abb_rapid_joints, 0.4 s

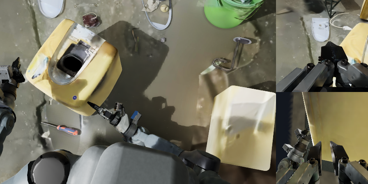R joints -48 83 -56 57 109 2 -60, 247 275 280, 29 88 37, 11 35 -93, 15. L joints 149 -45 -85 -122 -72 -2 -7, 337 568 433, 88 24 -42, 26 -97 0, 0. Camera 104 17 1443, 20 5 -98, 23 -97 0
T_ROB_R: MoveAbsJ [-48.0,82.5,-55.5,56.8,109.2,1.8,-60.1], vmax, fine, tool0;
T_ROB_R: g_MoveTo 15.0;
T_ROB_L: MoveAbsJ [149.1,-44.6,-85.0,-121.5,-72.2,-2.4,-7.5], vmax, fine, tool0;
T_ROB_L: g_MoveTo 0.0;

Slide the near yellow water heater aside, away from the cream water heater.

T_ROB_R: MoveAbsJ [-47.9,83.9,-55.4,56.6,109.3,2.0,-60.1], vmax, fine, tool0;
